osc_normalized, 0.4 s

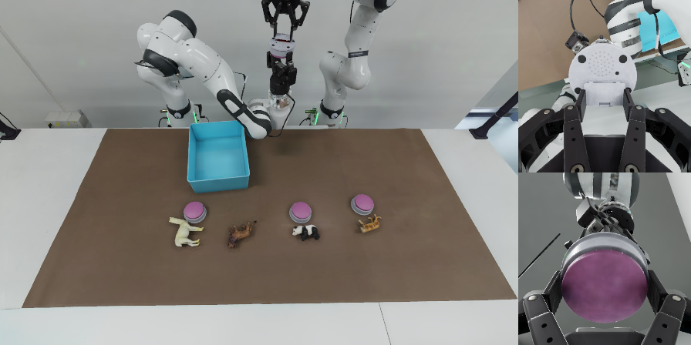R 261 75 483, 2 -4 100, -86 -52 0, 79. L 242 77 515, 0 2 -100, -29 -96 -2, 49. Camera 1052 -27 891, -58 3 -81, 2 100 2

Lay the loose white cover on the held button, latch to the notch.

[0.000, 0.000, 0.000, 0.000, 0.000, 0.000, 0.10, 0.007, -0.015, -0.005, 0.003, 0.004, -0.003, 0.31]
